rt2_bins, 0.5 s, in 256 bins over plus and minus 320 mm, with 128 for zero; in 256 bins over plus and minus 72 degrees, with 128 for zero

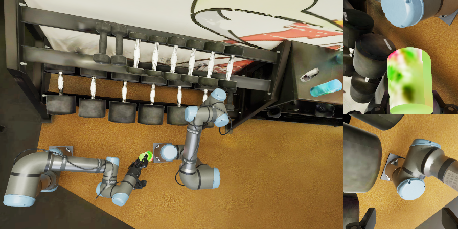R 174 -484 537, -38 13 -91, -87 -37 31, 84. L -21 -175 420, 68 -49 -55, -17 62 -77, 53. Camera 8 -8 1757, 18 -26 -95, -4 -97 26

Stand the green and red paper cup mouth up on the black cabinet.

0 111 179 117 150 157 124 11 149 114 141 117 129 132 218
